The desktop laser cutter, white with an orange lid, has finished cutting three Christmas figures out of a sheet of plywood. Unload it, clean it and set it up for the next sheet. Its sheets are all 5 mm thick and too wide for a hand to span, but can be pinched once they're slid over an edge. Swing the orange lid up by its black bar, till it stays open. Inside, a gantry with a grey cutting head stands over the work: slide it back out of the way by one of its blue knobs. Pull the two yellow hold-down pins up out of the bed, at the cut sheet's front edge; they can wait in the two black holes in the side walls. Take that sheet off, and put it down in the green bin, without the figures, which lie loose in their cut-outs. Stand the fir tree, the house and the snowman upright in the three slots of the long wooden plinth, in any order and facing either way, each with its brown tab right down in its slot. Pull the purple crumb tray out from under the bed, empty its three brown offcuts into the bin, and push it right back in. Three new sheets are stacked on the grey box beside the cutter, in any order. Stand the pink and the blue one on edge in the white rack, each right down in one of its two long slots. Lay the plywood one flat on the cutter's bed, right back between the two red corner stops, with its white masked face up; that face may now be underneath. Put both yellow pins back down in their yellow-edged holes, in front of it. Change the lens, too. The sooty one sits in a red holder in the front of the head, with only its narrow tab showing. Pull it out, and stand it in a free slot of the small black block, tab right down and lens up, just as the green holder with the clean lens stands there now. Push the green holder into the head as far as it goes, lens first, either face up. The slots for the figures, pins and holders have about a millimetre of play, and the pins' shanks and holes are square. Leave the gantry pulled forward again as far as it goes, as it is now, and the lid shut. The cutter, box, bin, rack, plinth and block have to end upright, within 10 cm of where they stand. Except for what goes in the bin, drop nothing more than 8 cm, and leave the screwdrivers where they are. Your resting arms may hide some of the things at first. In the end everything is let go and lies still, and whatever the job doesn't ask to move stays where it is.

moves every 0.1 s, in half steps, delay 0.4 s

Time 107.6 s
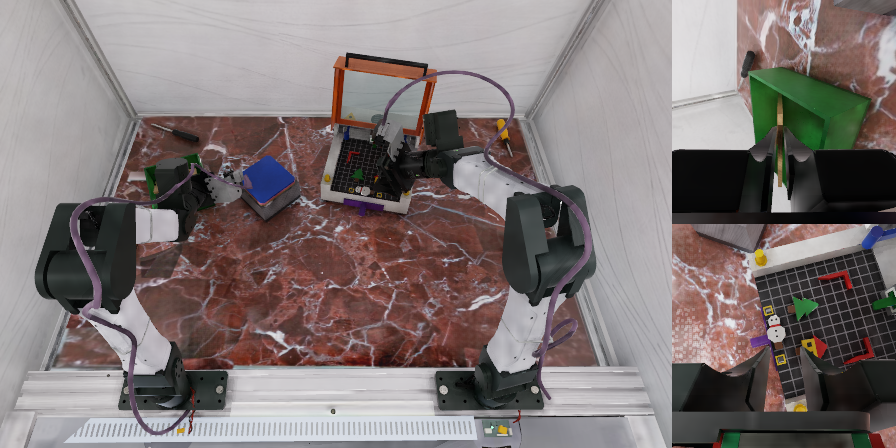C559 R525688392426557536542498591033 L415698399500553585523583448005

R484514477496490505500 L499506494
R484516477496490505500
R484514477496490505500
R487514478496490505500
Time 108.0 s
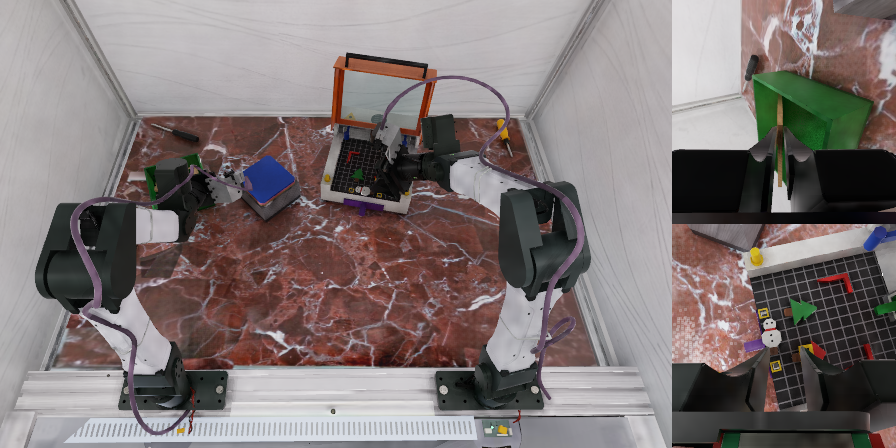C559 R524690393425555537541496591033 L415698400502552586521583449005

R493512483497494502500
R497506490
hold
hold
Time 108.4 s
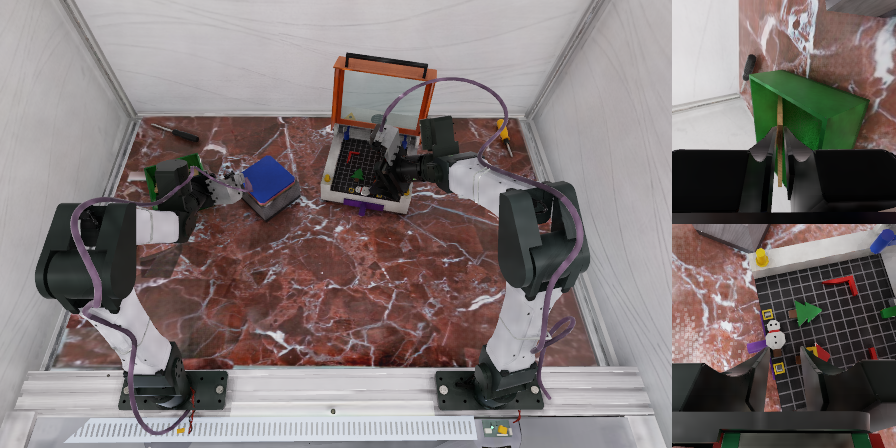C559 R523691392423554535539497592033 L415699399502552585521583449005

hold
hold
hold
R504486495497494499500 L500500500500500500514
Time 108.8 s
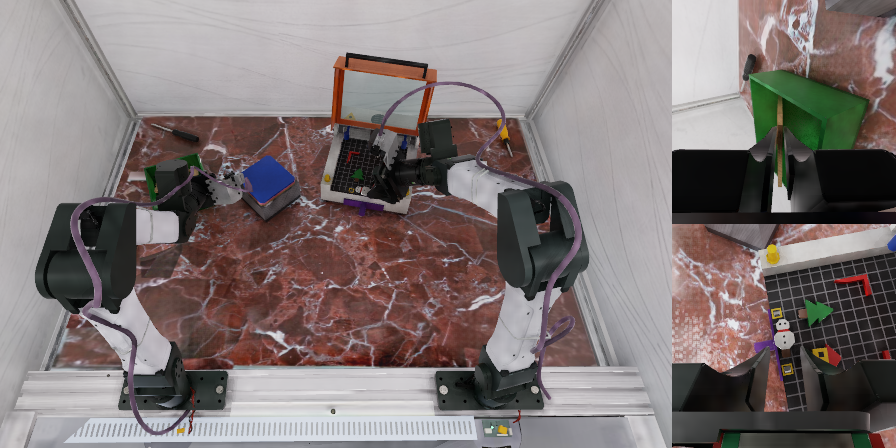C559 R522692390422554532537498593033 L415699399502552585521583449005

R507474489495488499500 L502500499500500500514
R507458496497484499500 L502502499498500501512
R505442509503486501500
R502466515505490501500 L500496484497500499500
R506500515 L501490469
R511530507 L499480452493500500500
R512542505495502499500 L499466443
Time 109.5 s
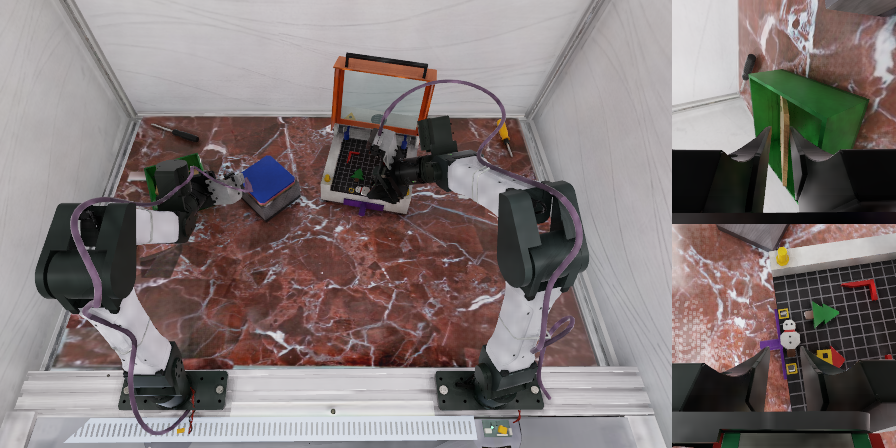C559 R521690389421554527532498595033 L415699399502552585521583449017

R512528505 L498444450
R512514505 L499438454
R511504507 L502442471497500499500
R511502507 L502450483497500499500
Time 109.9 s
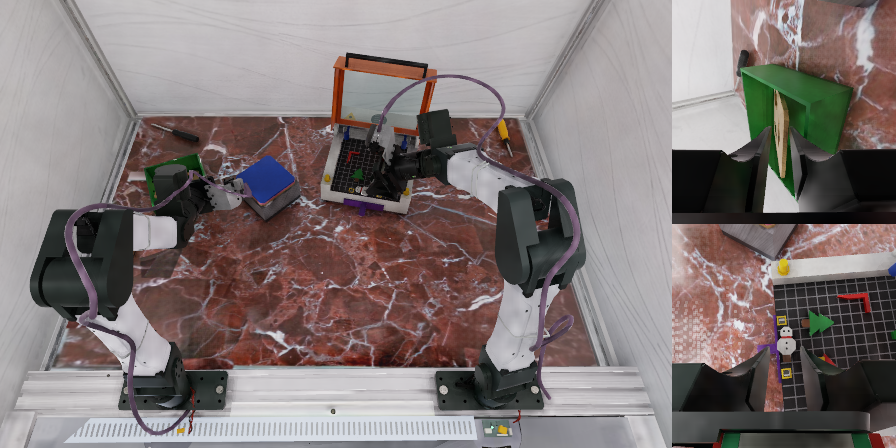C559 R521690390420554525528497596033 L415698395502554584521582447017

R510502506 L502474492
R512504505 L502484499
R509504504 L503484505
R506504503 L501478509
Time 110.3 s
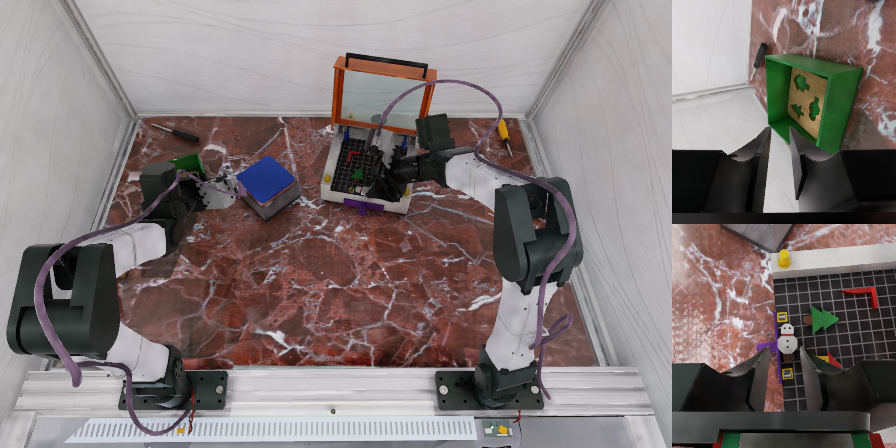C559 R521692390420554525528497596033 L415687389501551586521584450017

L502474511
L503474512
L502474511
L501482506
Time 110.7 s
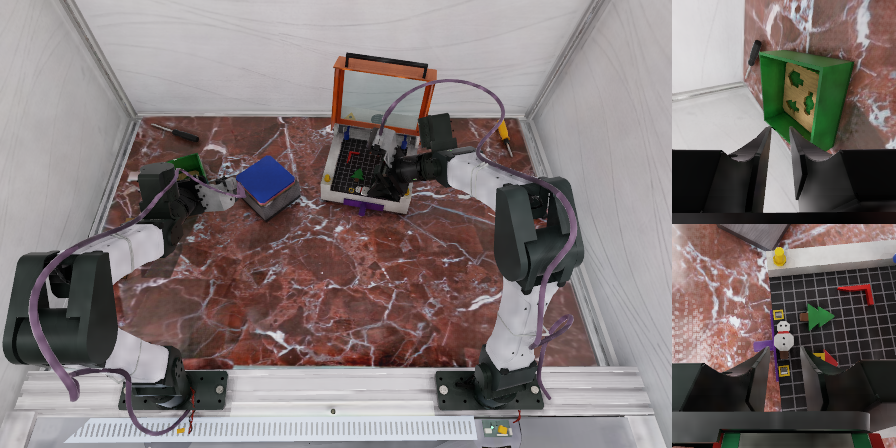C559 R522692391420554526529497596033 L415688387501555584521582446017

L501494502
hold
hold
hold
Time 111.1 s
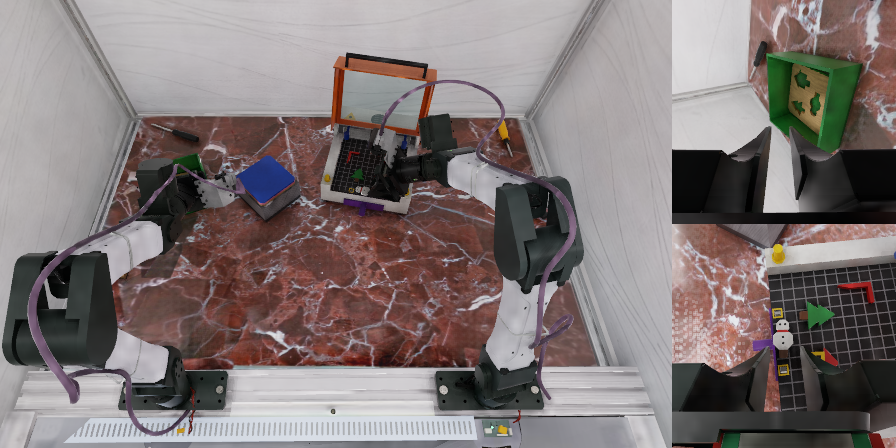C559 R522692391420554526529497596033 L415685389501553585521583448017

hold
R499508498497498499500
R501518497496498500500
R501516497
R501510497
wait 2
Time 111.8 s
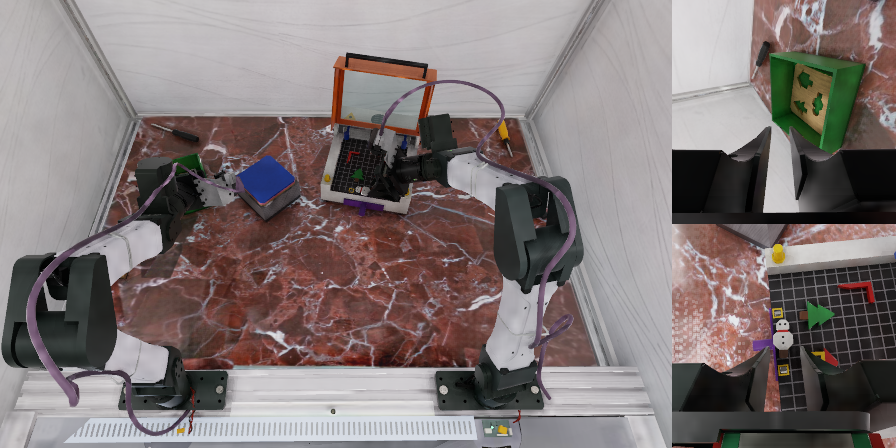C559 R522693391420554525529498596033 L415685389501553585521583448017

hold
R503500501499500498467 L508504493497490483500
R503500501499500498467 L514508487493482469500
R503500501499500498480 L523502480491468445506
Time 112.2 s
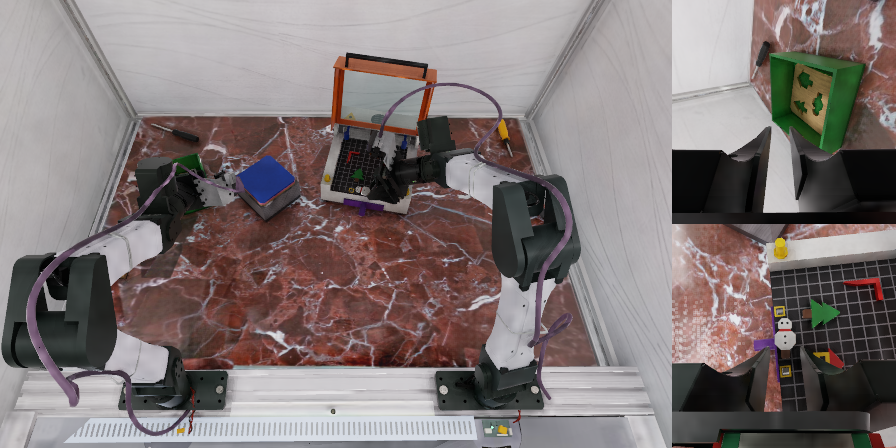C559 R522695390420554524528500596033 L415685389501553585521583448017

R501500502499500498492 L531490477488458428506
R502502499497502499492 L541474476489450414509
R502504496495502499492 L546464475489446407505
R503486494495502499492 L548466472487444403509
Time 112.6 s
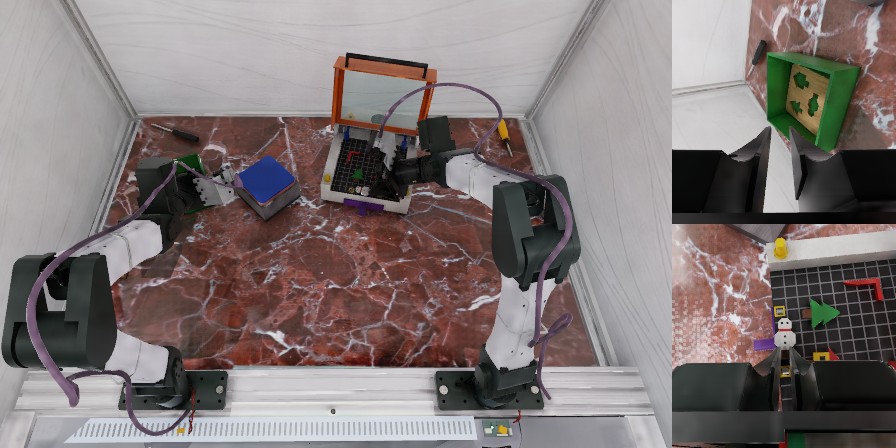C559 R522695391420554524528499596009 L415686388501554584530580448018

R504468491492502498492 L549472469485444400506
R499436494498500497492 L551474468483444399510
R494402501506498499492 L553470469484444398506
R471370514533494501492 L552466470484442398511
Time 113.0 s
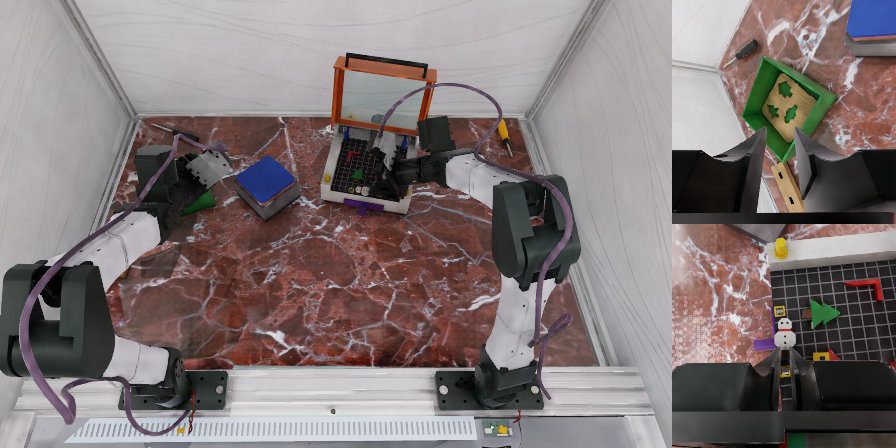C559 R522695390420555524528499596009 L420681387504555583567561457028

R453348523557490502492 L552464470484442398507
R410346520577488506492 L551462472483442399509
R369354521591486509492 L552460474481442400500
R335380511594486514492 L552458474481442400507
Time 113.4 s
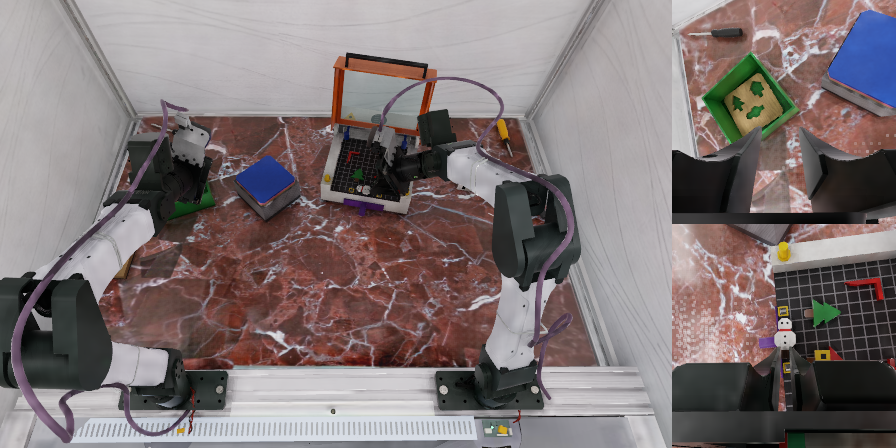C559 R522691390420556522528502596009 L426676384507557582595521477038

R322406505592488518492 L552458474479444401500
R321422503588492520492 L552458474479444401506
R323422506589494525492 L551456477479442401500
R336438508582496526492 L550456478477442402505
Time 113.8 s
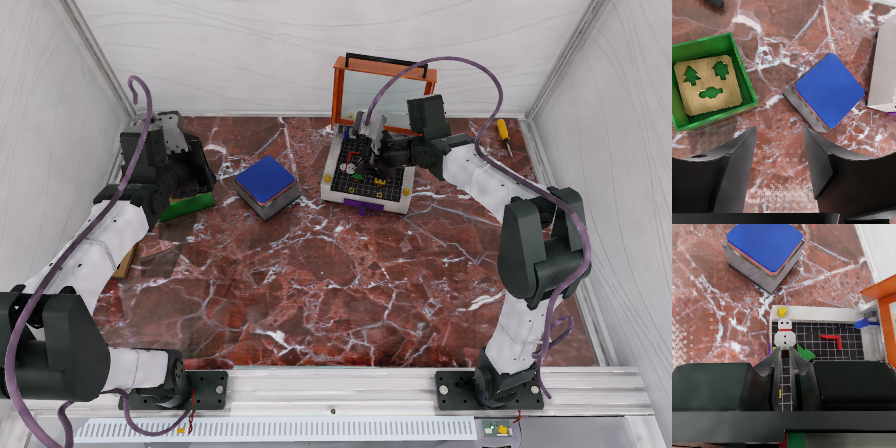C559 R509673391416546529519475595009 L432671382510558581597476505048

R351454506575496525492 L548454479478444404500
R382458509567498528492 L544456484481450412500
R404444510562500531492 L541460490484454421500
R434436513552502530492 L536474502488466440500
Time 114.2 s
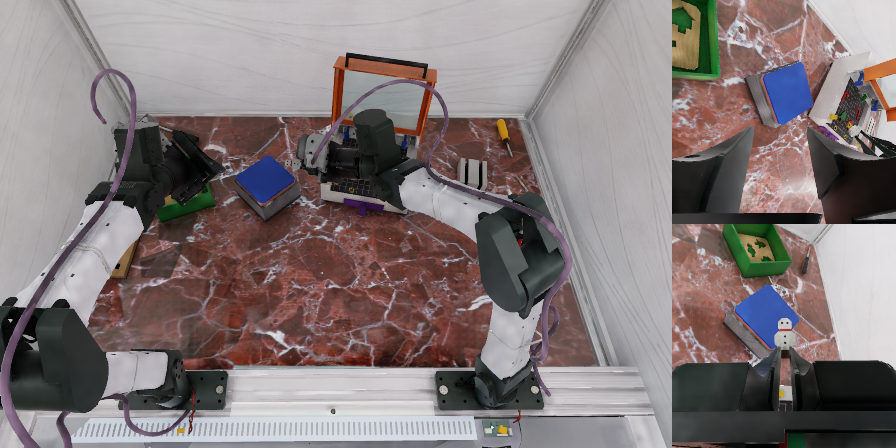C559 R480666386409528531510444582009 L438665379514559579571438533054

R452438512541502527492 L530490512491476457500
R469436511529504522492 L523510519493486476500
R481440511523506519492 L518524527496494489500
R486442508518506515492 L513522522
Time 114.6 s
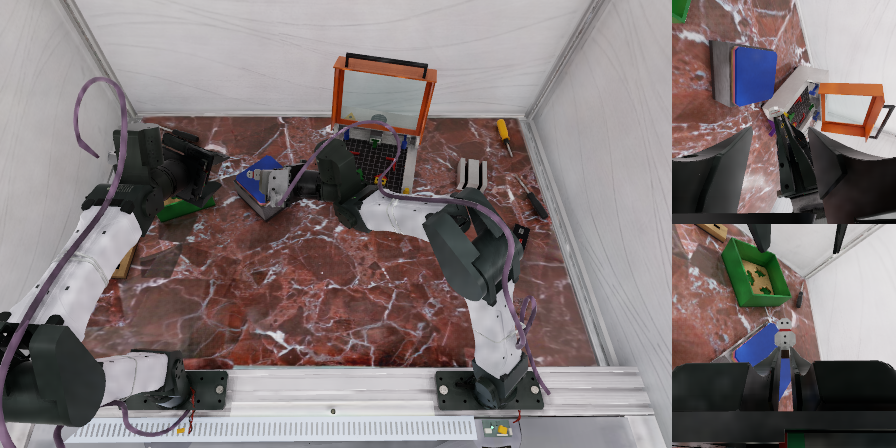C559 R461673383406517528508427568009 L444660378519558579532420551057

R488444507515506514492 L507512517
R488448507513506514492 L505500509
R490450506513506514492 L504498507
R490456503510506513492 L503500505
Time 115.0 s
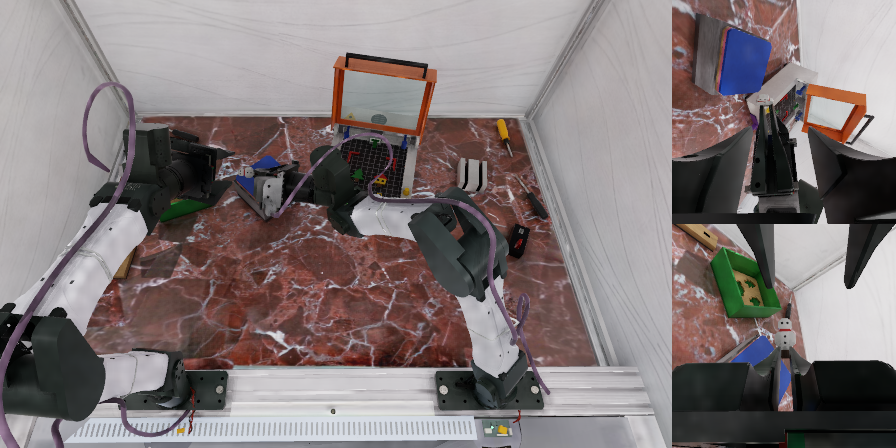C559 R458672384404509528510422561009 L447661380521560577517420557057

R495472503507504508492 L504502502
R500486504 L504502502
R502494503 L501506502
R502498503 L499508498
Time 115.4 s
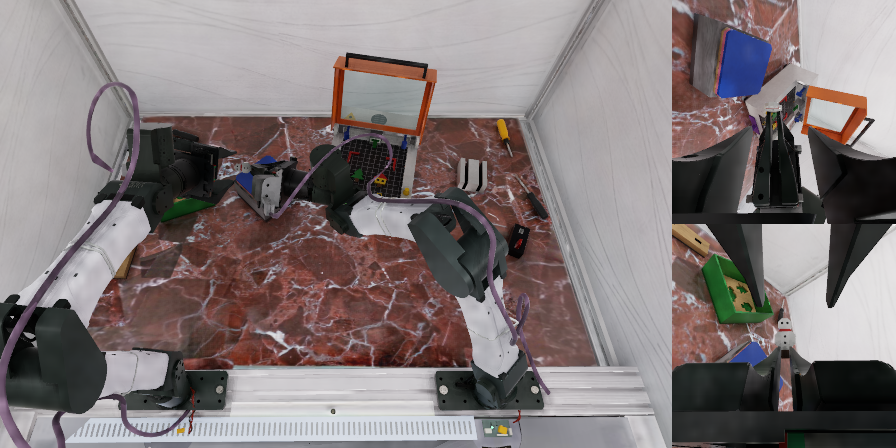C559 R457668384404505529513419558009 L447662381521560578516420557057

L497510499
L496512498
L498512497
L498510497
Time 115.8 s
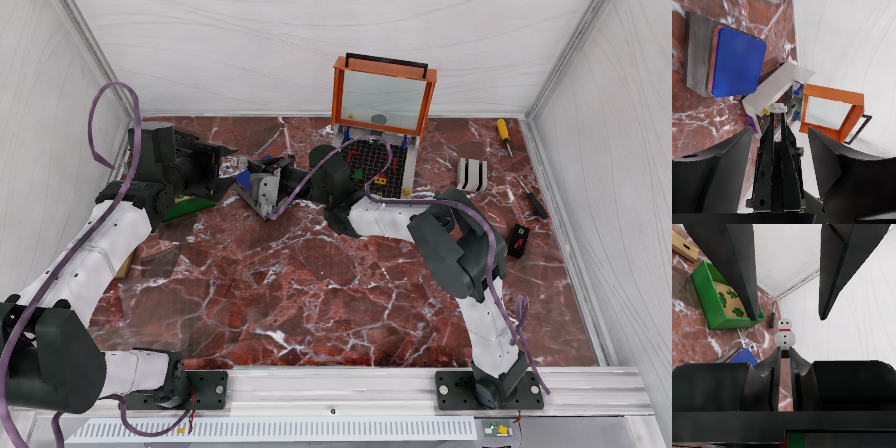C559 R456665385405501530516418555009 L448660382522558579517418555057

R503504501 L497506499
L497504499
hold
hold
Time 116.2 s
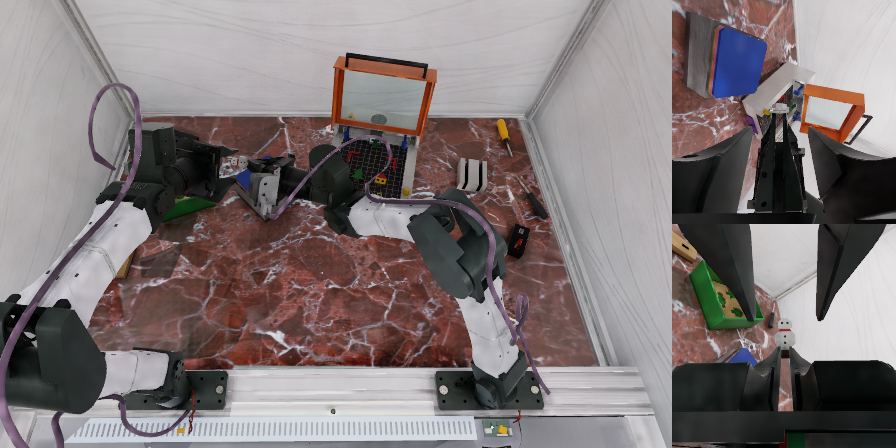C559 R456665385405501530517418555009 L448661382522558579517418555057

hold
L500504512502498503500
L502506527506498503500
L505512536506498503500
L507512540508498502500
L509514534508498502500
L511512531508500502500
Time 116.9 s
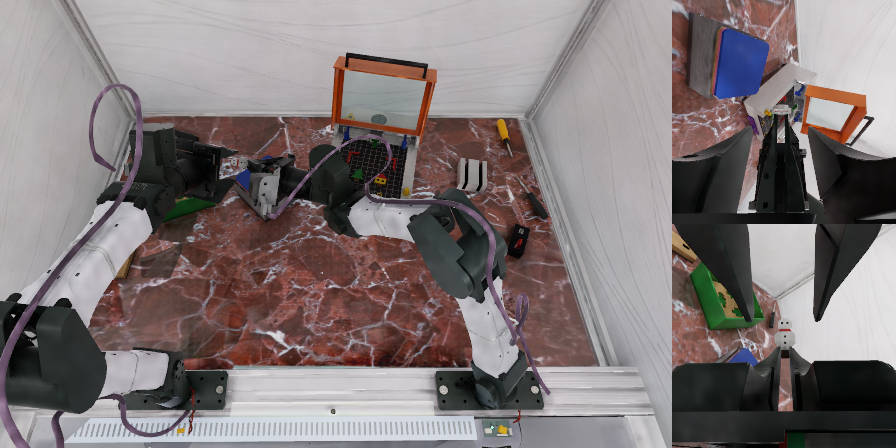C559 R456665385405501530517418555009 L448662382521558578517419556057

L508504521505500501500
L506498515
L504490507
L503486505507500500500
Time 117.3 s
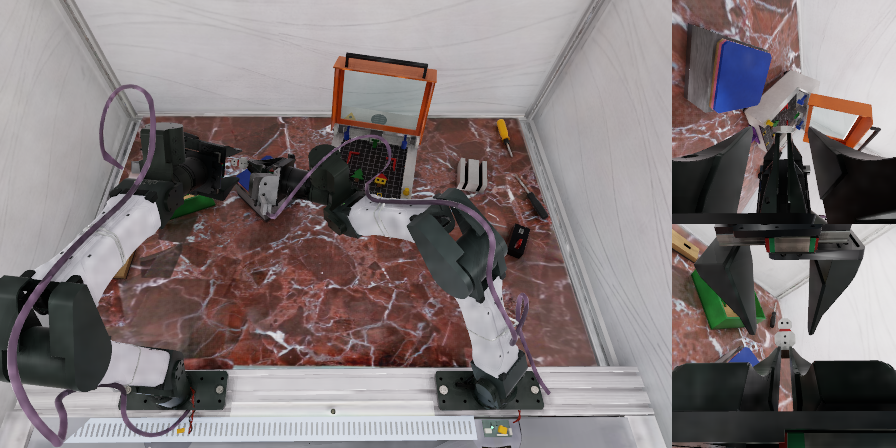C559 R456665385405502530516418556009 L448666386519559579517419556057

L503486505
L505486504
L504490502
L503492501
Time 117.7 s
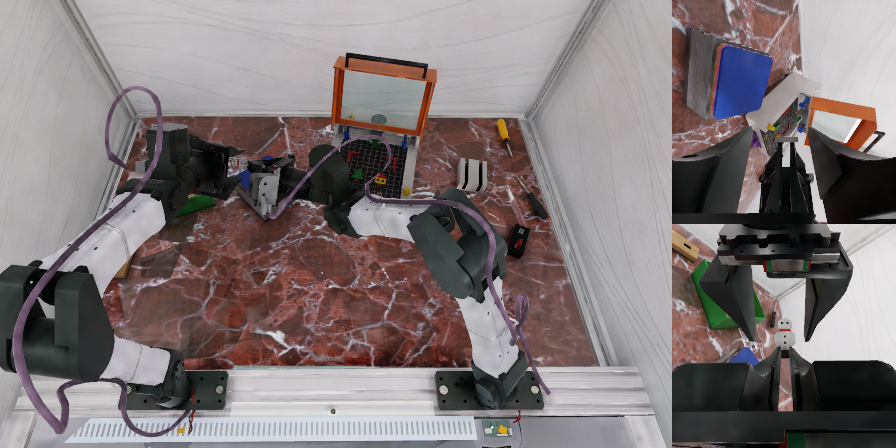C559 R456665385405502530516418556009 L449668388519559579518419556057

L500494500
L500494500
L499496498
hold
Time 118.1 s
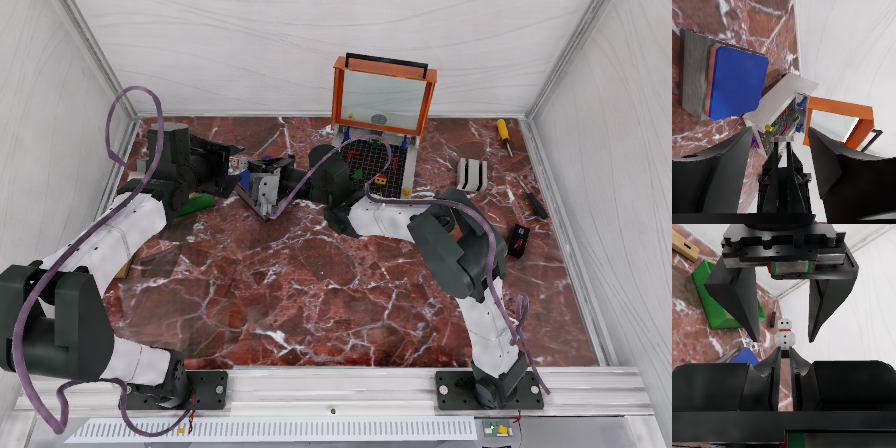C559 R456665385405502530516418556009 L449668389519557580518418555057

hold
hold
hold
hold
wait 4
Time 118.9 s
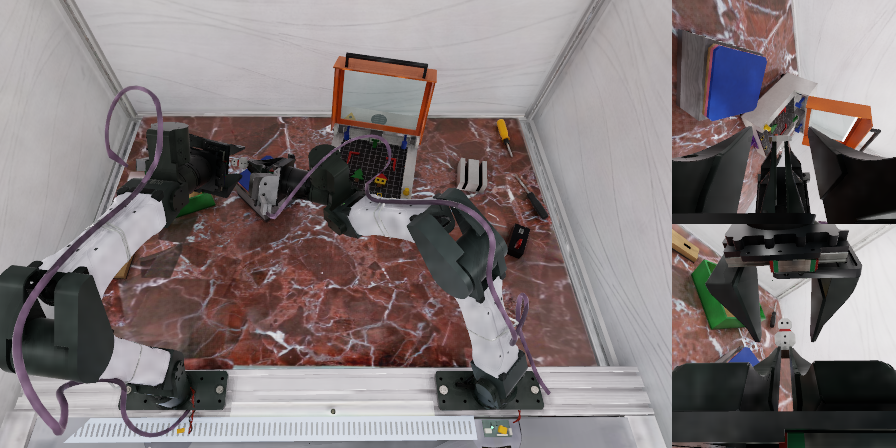C559 R456665385405502530516418556009 L449667389519557580518418554057

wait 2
L505504501496498500500
L511508503493498500500
L510508501493498500500
L508508502493498500500
L502506503493498500500
L500506504493498500500
L500506504493498500500
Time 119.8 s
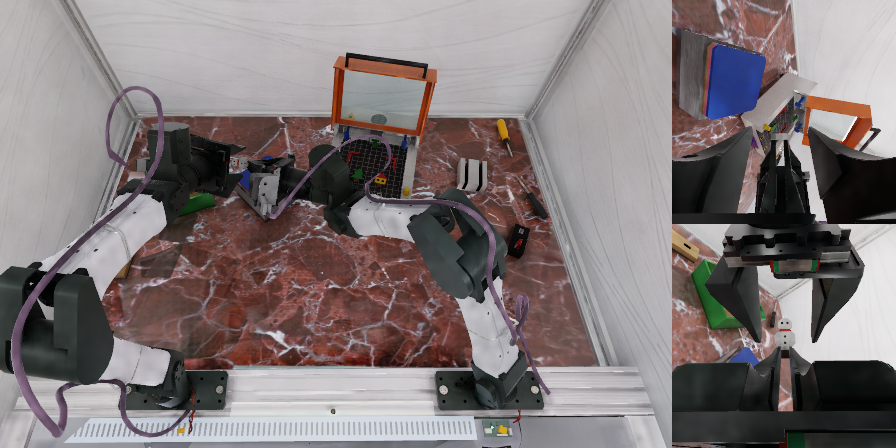C559 R456665385405502530516418556009 L450667389519556580518418554057

L501504506
L501502506
L501498506
hold
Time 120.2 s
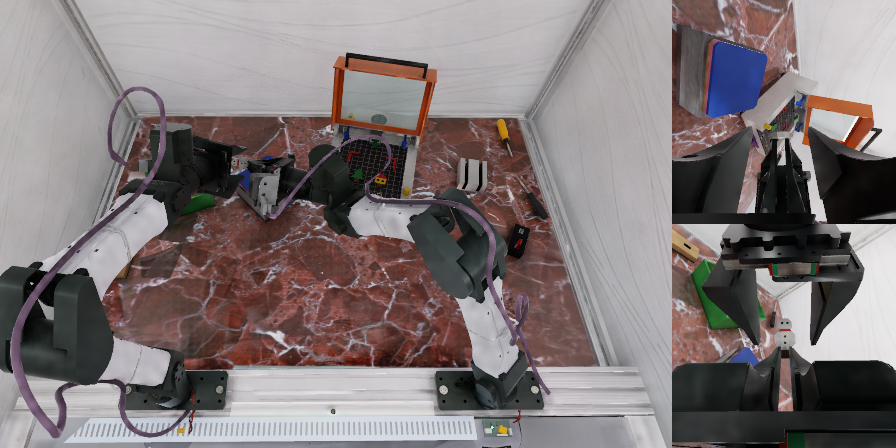C559 R456665385405502530516418556009 L451667389518557580518418554057

hold
hold
hold
hold
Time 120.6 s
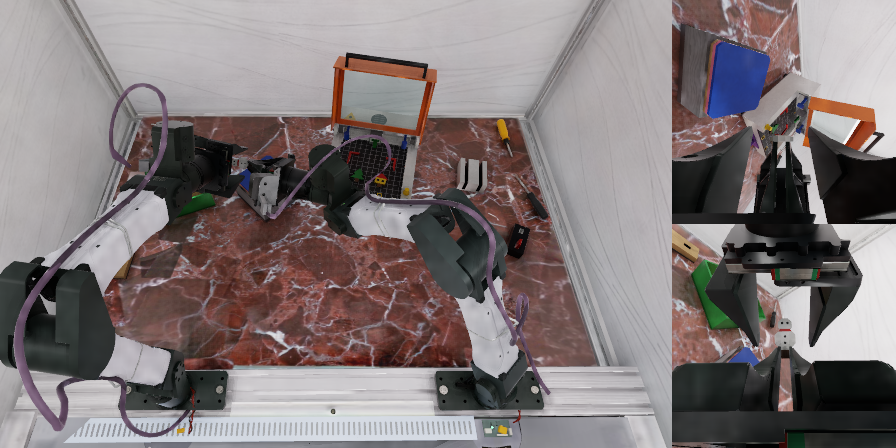C559 R456665385405502530516418556009 L451668389518559579517419557057

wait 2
L500498500503500501460
L500498500503500501460
L500498500503500501460
L500500500501500502478
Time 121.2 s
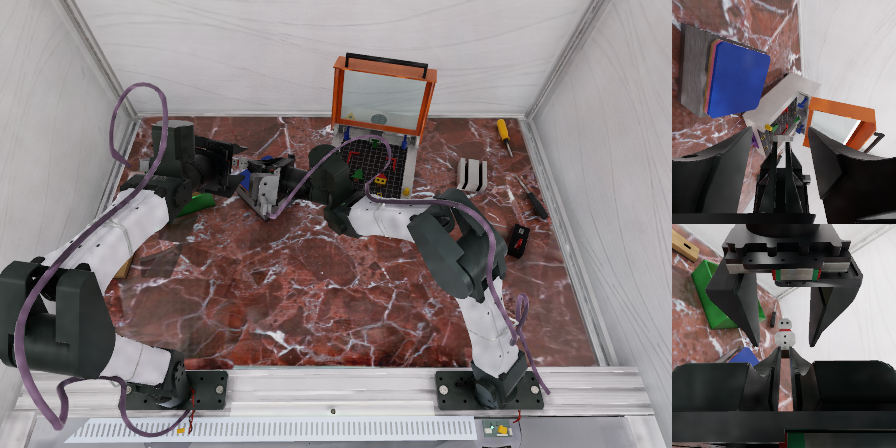C559 R456665385405502530516418556009 L451668389518560578517420557057

L500500500500500500479
L500500500500500500479
hold
hold
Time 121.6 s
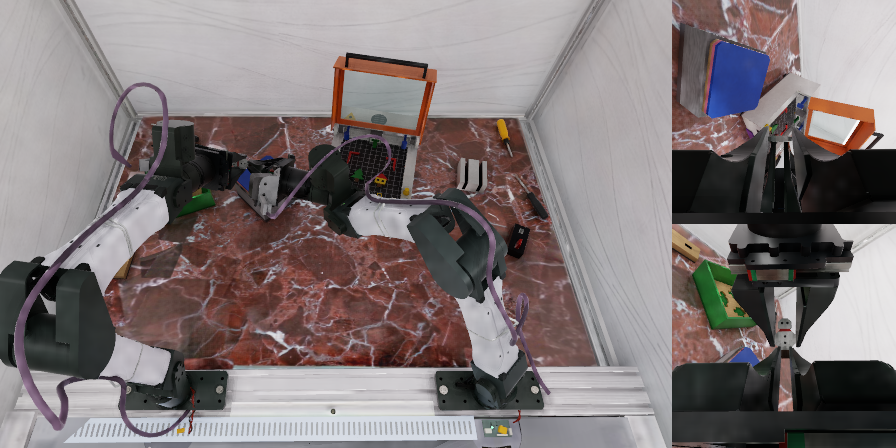C559 R456665385405502530516419556009 L451668389518559579517420557022

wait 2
R500498500500500500526
R500498500500500500526
R499496498501500502523 L501502497
R499494498 L500504496
R519496496 L490498478497498502490
R539498496498502501500 L480492463494496506490
R566508494482514501500 L450498443490488518490
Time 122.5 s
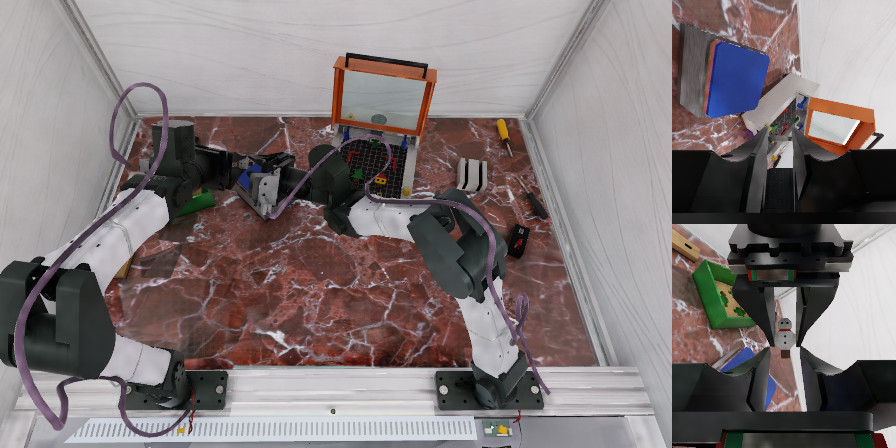C559 R456665385405502530516419556032 L451668389518559579517420557022

R583510500466526501500 L422506430486478527490
R585508510446544506500 L382536421478464545490
R578510519431560508500 L353570415467454559490
R579522528421572512500 L325592408459446568490
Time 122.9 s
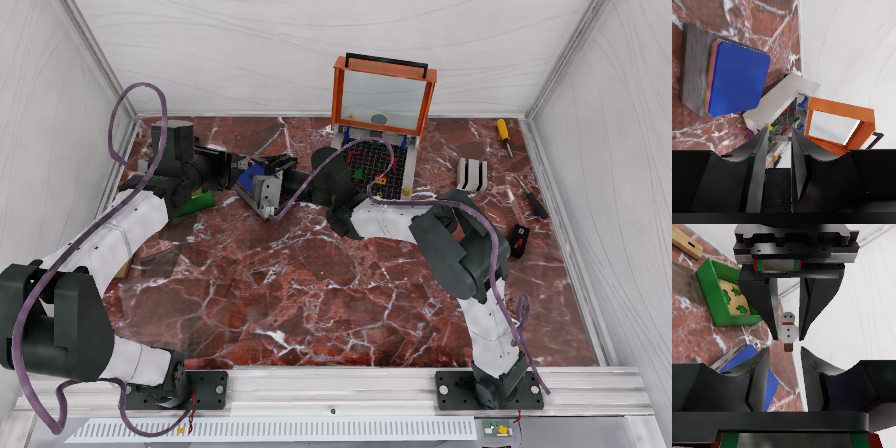C559 R458667383405503531516419557034 L450667388516560579517420557022

R585540531418580514500 L313598403452442572490
R598556533420586514500 L310592398449444576490
R604564532424590517500 L310582398447446575490
R611564528427594517500 L312578397444448575490
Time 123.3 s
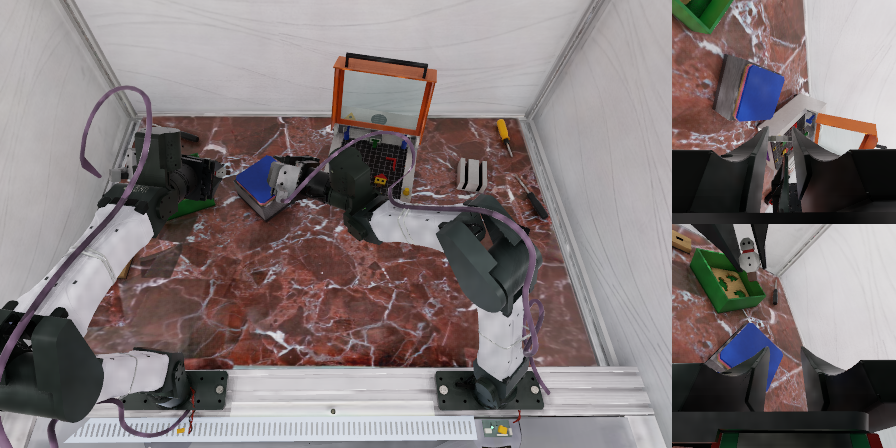C559 R468664384410506543527430566034 L440664381499562578520423561022

R614556528432596519500 L314576396440450575490
R616544527438598520500 L326580398437454570490
R615528530444600523500 L337576401433458564490
R613526531451602524500 L359562413444464554490
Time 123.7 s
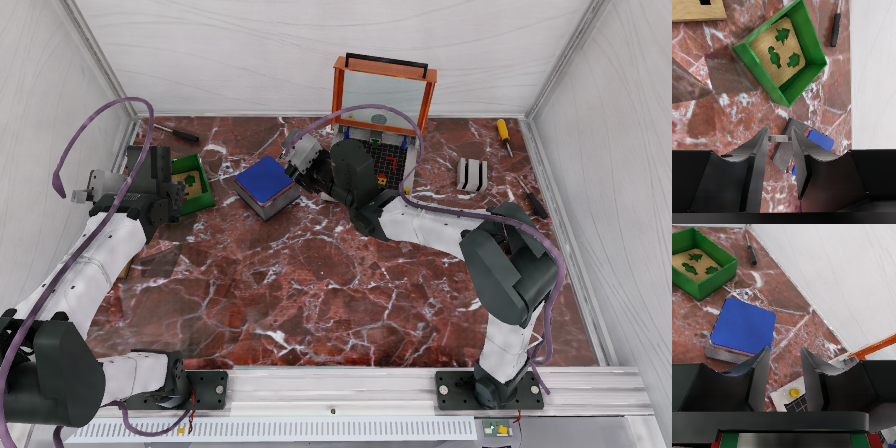C559 R483666390434521572562460568034 L413676369455568558522445581022

R619532532454604525500 L376548427453468546490
R610550533464604521500 L411550443466478534490
R600576532469602518500 L437554456476484526490
R577604524477586509500 L465560460480490517490
